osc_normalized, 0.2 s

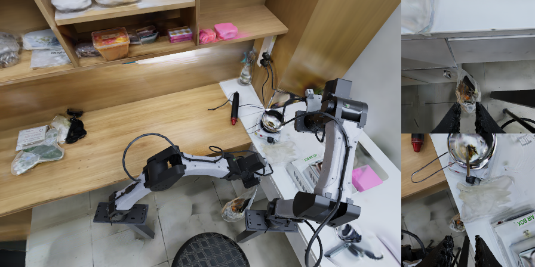R 271 -355 322, 46 1 -89, -2 -100 -3, 20. L 171 -253 54, 18 -58 -79, -96 -29 0, 15. Camera -176 -2 917, 55 0 -84, 4 -100 3

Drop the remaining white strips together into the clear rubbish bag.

[0.000, 0.000, 0.000, 0.000, 0.000, 0.000, 0.58, -0.011, 0.036, 0.069, -0.003, -0.006, -0.001, -0.19]
